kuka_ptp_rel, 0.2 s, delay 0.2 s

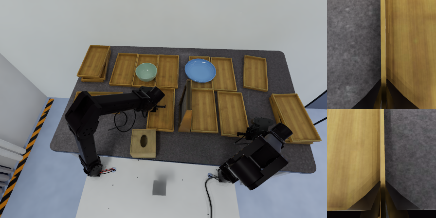R joints -53 70 26 -19 -29 -43, 215 -445 41, 62 -2 -78, -4 -100 -1, 5. L joints -43 106 68 -31 -22 -37, 337 72 41, 47 5 -88, -1 -100 -6, 5. Camera -135 -31 834, 50 3 -86, 4 -100 -1

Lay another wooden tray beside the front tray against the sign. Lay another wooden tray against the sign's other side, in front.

R: PTP_REL {A1 0.23, A2 1.10, A3 -0.39, A4 1.58, A5 0.04, A6 0.53}
R: GRIP(0.0)
L: PTP_REL {A1 -0.12, A2 0.52, A3 -0.44, A4 1.09, A5 -0.16, A6 -0.35}
L: GRIP(0.0)
